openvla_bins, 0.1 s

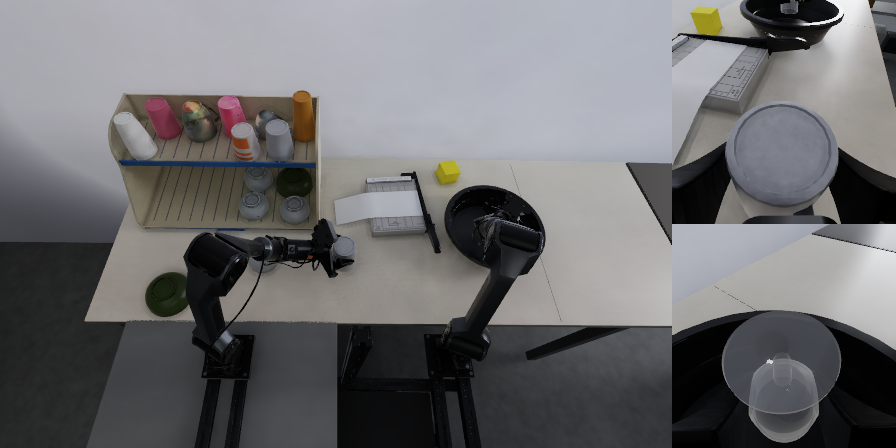R 572 -21 1117, 64 -19 74, 64 67 -38, 48. L 26 79 1014, 80 6 59, 29 83 -47, 71. Camera 1017, 2 -52 -86

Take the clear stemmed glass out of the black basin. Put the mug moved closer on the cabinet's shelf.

119 125 125 128 125 122 10 120 121 126 129 121 121 76
